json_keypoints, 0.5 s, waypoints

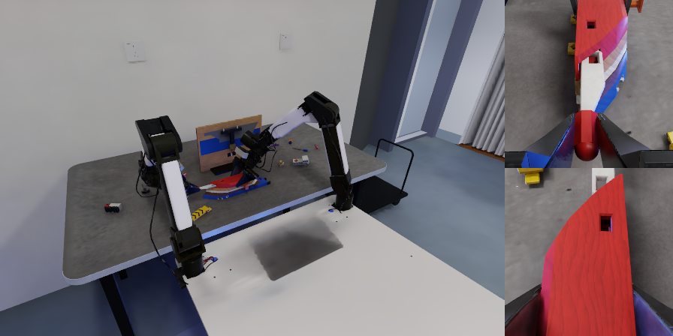R 302 9 49, -1 71 -70, 100 2 1, 54. L 317 169 57, 2 -86 -51, -100 -2 -1, 15. Camera -577 430 666, 75 -43 -49, -50 -87 0
{"right": {"points": [303.0, -76.3, 132.8, 265.0, 8.5, 48.4, 338.9, 9.8, 48.7]}, "left": {"points": [315.0, 271.4, 118.4, 300.1, 168.2, 56.6, 334.9, 168.9, 56.8]}}

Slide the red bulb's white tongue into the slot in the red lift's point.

{"right": {"points": [303.1, -75.5, 133.2, 285.0, 9.2, 48.5, 318.3, 9.9, 48.6]}, "left": {"points": [316.8, 249.3, 118.2, 303.7, 145.2, 58.1, 333.5, 145.7, 58.1]}}
